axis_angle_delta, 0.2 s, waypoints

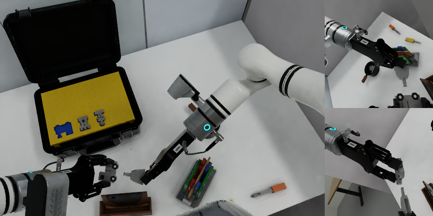R 263 -16 219, -29 84 -46, 52 -27 -81, 8. L 299 64 233, 16 -69 -71, -68 44 -58, 43. Camera 90 12 841, 45 -17 -88, -35 -94 0

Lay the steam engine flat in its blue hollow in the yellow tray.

right position: 2.4 -3.9 -2.0; rotation: -0.55 0.44 -0.71 18.5; gripper: 0.0
left position: 3.1 1.4 -1.3; rotation: 0.10 0.47 0.88 21.2; gripper: 3.0
